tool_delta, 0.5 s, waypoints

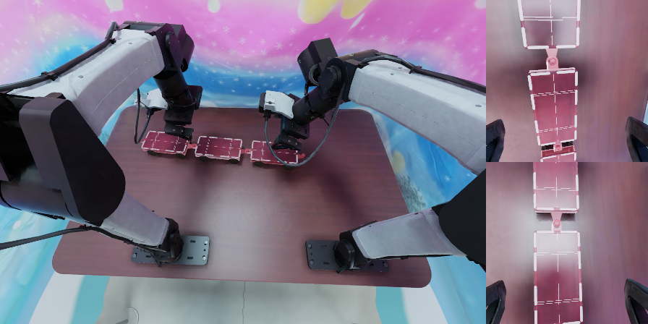R 88 418 338, -47 86 18, 13 -13 98, 97. L -153 416 369, 0 99 16, 12 -16 98, 97. Camera 575, -1 87 50, 100 1 0

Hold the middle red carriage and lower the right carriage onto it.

R501502500500501500501 L500501499499500500501
